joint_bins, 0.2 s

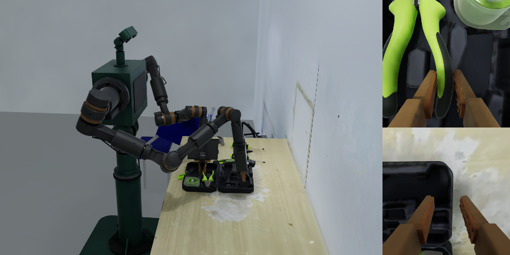R joints 155 -93 49 64 33 -108 -140, 585 -272 83, 17 1 -99, -1 -100 -1, 25. L joints -116 -127 147 -68 -12 91 19, 398 -138 32, 1 -38 -92, -100 -7 1, 15. Camera 519 -1773 848, -10 93 -34, 99 11 0

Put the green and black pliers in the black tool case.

128 128 128 128 128 128 128 87 128 129 127 128 129 129 129 107
